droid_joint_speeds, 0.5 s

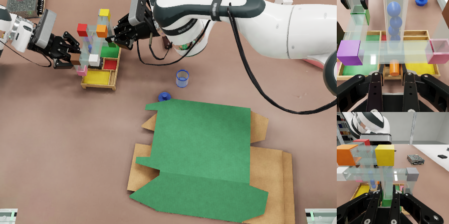R joints 17 74 49 -65 33 163 -97, 596 172 118, 7 89 -44, 100 -8 0, 24. L joints 7 37 -17 -115 -64 131 140, 547 267 54, -7 -78 -62, -100 8 0, 29. Camera 20 -6 834, 40 -1 -92, -1 -100 1

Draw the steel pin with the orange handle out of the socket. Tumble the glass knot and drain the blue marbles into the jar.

[0.00, 0.00, 0.00, 0.00, 0.00, 0.00, 0.00, 1.00, 0.00, 0.00, 0.00, 0.00, 0.00, 0.00, 0.00, 0.71]
